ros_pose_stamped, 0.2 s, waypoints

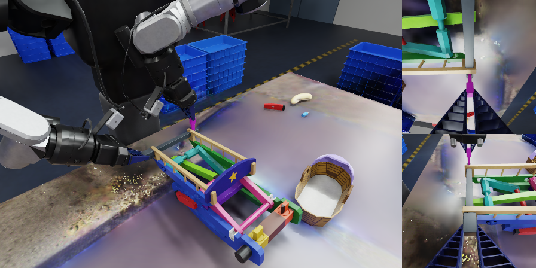R 226 -117 91, 5 86 -51, 99 2 14, 22. L 216 61 136, 13 29 -95, -99 -2 -15, 12. Camera 720 -321 550, -61 51 -60, 64 77 0
right_pose: {position: {x: 0.2262, y: -0.1174, z: 0.0911}, orientation: {x: -0.581, y: -0.645, z: -0.389, w: 0.308}}
right_gripper: {position: 0.0218}
left_pose: {position: {x: 0.2156, y: 0.0606, z: 0.1357}, orientation: {x: -0.711, y: 0.684, z: 0.051, w: 0.152}}
left_gripper: {position: 0.0116}

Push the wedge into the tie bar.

right_pose: {position: {x: 0.2261, y: -0.1175, z: 0.0911}, orientation: {x: -0.581, y: -0.645, z: -0.389, w: 0.307}}
right_gripper: {position: 0.0000}
left_pose: {position: {x: 0.2156, y: 0.0596, z: 0.1318}, orientation: {x: -0.712, y: 0.684, z: 0.051, w: 0.150}}
left_gripper: {position: 0.0000}
